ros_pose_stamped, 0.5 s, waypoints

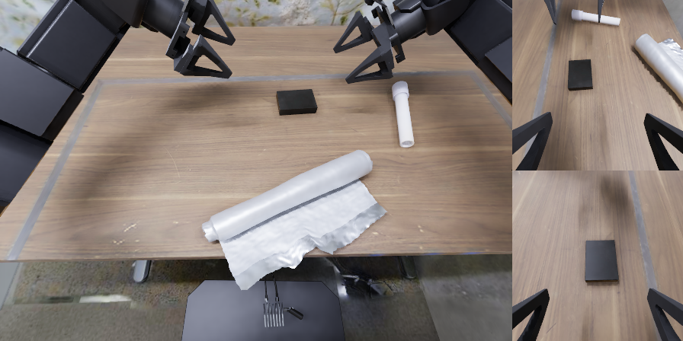R 657 -155 120, -6 76 -65, 100 8 0, 99. L 606 84 168, 1 -79 -62, -100 0 -1, 94. Base. Camera 219 25 416, 51 1 -86, 1 -100 0
right_pose: {position: {x: 0.6574, y: -0.1554, z: 0.1203}, orientation: {x: -0.617, y: -0.666, z: -0.284, w: 0.307}}
right_gripper: {position: 0.0994}
left_pose: {position: {x: 0.6061, y: 0.0836, z: 0.1684}, orientation: {x: 0.634, y: -0.637, z: 0.313, w: 0.307}}
left_gripper: {position: 0.0943}
base: {forward: 0.0000, left: 0.0000, turn_left: 0.000}

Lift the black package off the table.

right_pose: {position: {x: 0.6621, y: -0.1428, z: 0.0869}, orientation: {x: -0.617, y: -0.663, z: -0.292, w: 0.308}}
left_pose: {position: {x: 0.6056, y: 0.0885, z: 0.1600}, orientation: {x: 0.634, y: -0.637, z: 0.313, w: 0.307}}
left_gripper: {position: 0.0942}
base: {forward: -0.0001, left: 0.0003, turn_left: -0.001}
